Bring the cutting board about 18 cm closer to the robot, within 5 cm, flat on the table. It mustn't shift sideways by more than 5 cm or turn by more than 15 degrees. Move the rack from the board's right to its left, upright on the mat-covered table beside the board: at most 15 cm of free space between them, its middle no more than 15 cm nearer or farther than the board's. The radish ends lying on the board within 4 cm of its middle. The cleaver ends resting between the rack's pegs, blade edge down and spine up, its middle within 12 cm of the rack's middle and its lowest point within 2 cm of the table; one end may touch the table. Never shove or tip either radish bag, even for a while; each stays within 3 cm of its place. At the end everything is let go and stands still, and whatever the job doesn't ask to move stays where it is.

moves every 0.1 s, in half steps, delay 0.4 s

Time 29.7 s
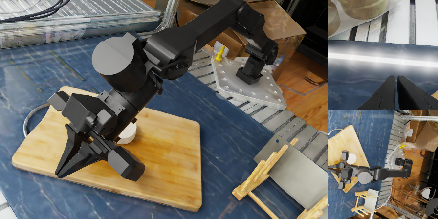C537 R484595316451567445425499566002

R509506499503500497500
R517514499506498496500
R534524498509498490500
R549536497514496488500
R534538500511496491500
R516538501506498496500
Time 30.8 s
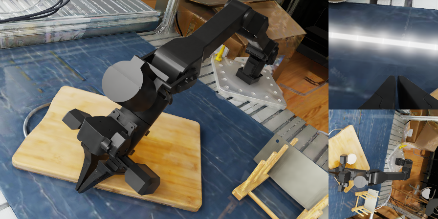C537 R493603316457575449423499564002

R520508534514500488500
R530508537517500487500
R531512540518500485500
R534510545518502485500
R538510550520500485500
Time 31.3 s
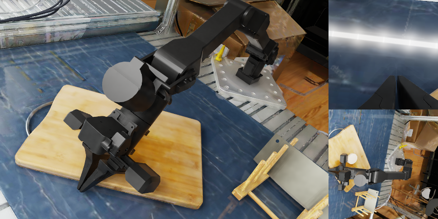C537 R493604317458575449423500563002

R541512553514500490500
R540510551508500494500
R540512551
R539508548
R539510548
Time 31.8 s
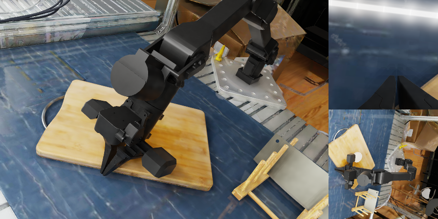C537 R502603328468586461423500563002

R536510545
R527508534
R518506523
R510506514
R504506508
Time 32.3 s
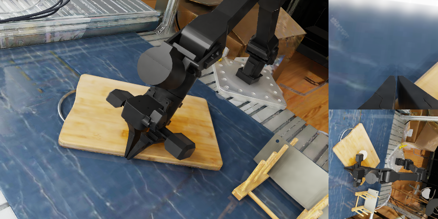C537 R511603339469587463423500563002

R501506503
R501504503
R501504504
R501506503
hold
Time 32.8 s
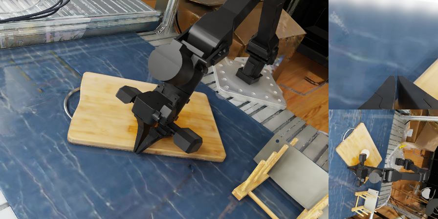C537 R514603343469588463423499563002

R501504503
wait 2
R499488502
R498474499
R497442497
R496414499
R510410520492502506514
R524422548489504509514
R536436577486508512523
R545434588482508515515
R549434594482508517527
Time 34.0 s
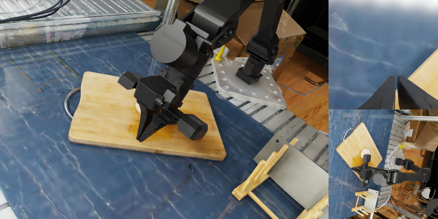C537 R515593345470588464423499564006

R549428594482508517515
R545436588485508514523
R541442581485506514512
R528456555488504511513
R519472533492502506500
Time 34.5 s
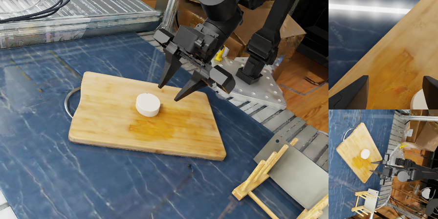C537 R524577365458580457427499568047

R506482513494502504500
R501488503
R501492498
R499492497
R499494496
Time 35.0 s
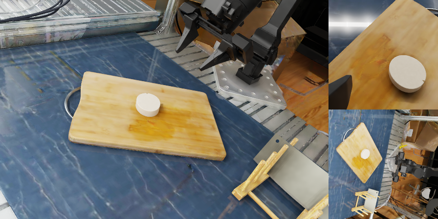C537 R532566380450572453431499572068

R499492496
R499496497
hold
R500496500
hold
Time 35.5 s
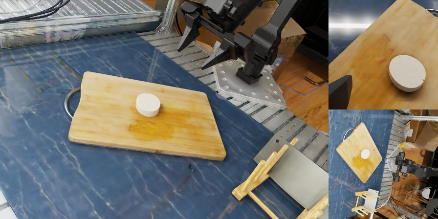C537 R532566380449572452431499572068

hold
hold
hold
hold
hold
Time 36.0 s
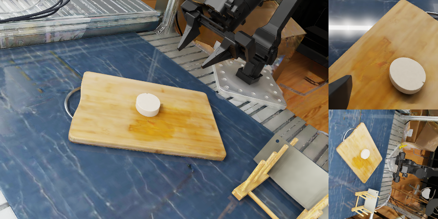C537 R532565380449571452431499572068

hold
hold
hold
hold
hold
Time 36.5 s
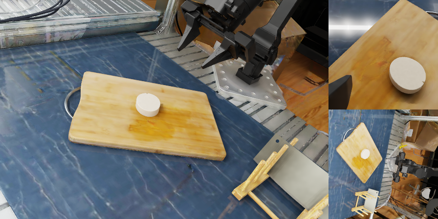C537 R532565380449571452431499572068

hold
hold
hold
hold
hold
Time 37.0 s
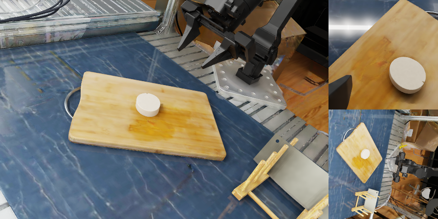C537 R532565380449571452431499572068

done
